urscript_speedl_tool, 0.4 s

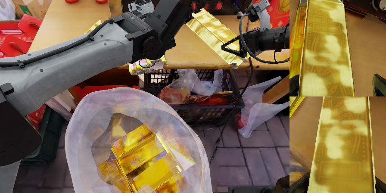R 280 383 408, -61 63 48, 76 27 60, 60. L 23 375 416, 1 62 79, 94 -27 20, 79. Camera 450, 1 87 49, 100 -1 0

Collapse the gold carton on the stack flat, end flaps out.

speedl(in_tool([0.000, 0.000, 0.000, 0.00, 0.00, 0.00]), a=5) # right
rq_move(104) # right
speedl(in_tool([0.075, -0.009, -0.065, 0.03, 0.01, 0.04]), a=5) # left
rq_move(48) # left
